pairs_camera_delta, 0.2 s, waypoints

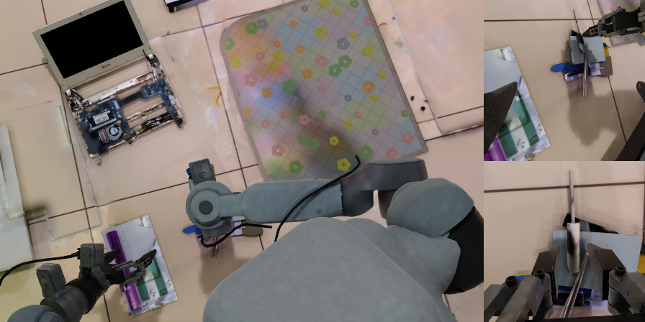R -75 92 1412, -5 3 100, 97 -25 5, 27. L -223 191 1252, 47 -37 80, 85 -6 -53, 101. Camera 1467, 0 -20 -98

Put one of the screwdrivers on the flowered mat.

R: position x=+0 y=+1 z=+6 rotation rx=-0.1 ry=-0.1 rz=+0.0 grip=-1 | L: position x=+0 y=+0 z=+0 grip=+1
